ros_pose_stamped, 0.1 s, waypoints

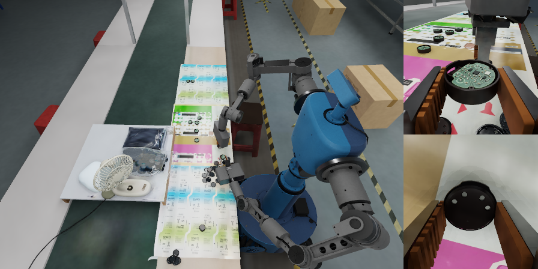R 417 -201 30, 4 1 -100, -34 94 0, 28. L 398 -80 69, 27 -96 -12, -96 -28 1, 29. Camera 498 597 1124, 2 -63 -78, -100 -3 0
right_pose: {position: {x: 0.4169, y: -0.2006, z: 0.0298}, orientation: {x: -0.174, y: 0.985, z: 0.002, w: 0.022}}
right_gripper: {position: 0.0283}
left_pose: {position: {x: 0.3981, y: -0.0805, z: 0.0689}, orientation: {x: 0.598, y: -0.447, z: 0.529, w: 0.403}}
left_gripper: {position: 0.0290}

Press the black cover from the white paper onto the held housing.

right_pose: {position: {x: 0.4117, y: -0.1547, z: 0.0861}, orientation: {x: -0.174, y: 0.985, z: 0.003, w: 0.021}}
right_gripper: {position: 0.0258}
left_pose: {position: {x: 0.3978, y: -0.0805, z: 0.0686}, orientation: {x: 0.602, y: -0.446, z: 0.531, w: 0.397}}
left_gripper: {position: 0.0195}
